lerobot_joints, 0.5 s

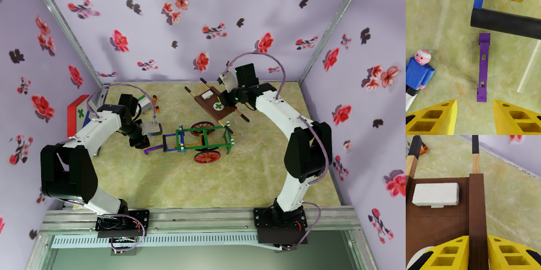R joints 21 106 90 -30 -13 -13, 466 -102 192, 56 43 -71, 61 -79 0, 17. L joints -9 92 66 -56 12 65, 306 233 103, 12 -22 -97, -95 -30 -5, 34. Camera -106 -5 847, 50 -1 -86, -1 -100 0
{"right_j1.pos": 20.9, "right_j2.pos": 106.2, "right_j3.pos": 89.7, "right_j4.pos": -30.3, "right_j5.pos": -12.8, "right_j6.pos": -13.3, "right_grip.pos": 18, "left_j1.pos": -8.6, "left_j2.pos": 91.8, "left_j3.pos": 66.5, "left_j4.pos": -55.5, "left_j5.pos": 11.7, "left_j6.pos": 65.0, "left_grip.pos": 36}

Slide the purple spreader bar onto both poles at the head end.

{"right_j1.pos": 20.9, "right_j2.pos": 106.2, "right_j3.pos": 89.7, "right_j4.pos": -30.3, "right_j5.pos": -12.8, "right_j6.pos": -13.3, "right_grip.pos": 0, "left_j1.pos": -9.0, "left_j2.pos": 93.1, "left_j3.pos": 65.4, "left_j4.pos": -55.7, "left_j5.pos": 13.3, "left_j6.pos": 65.2, "left_grip.pos": 36}
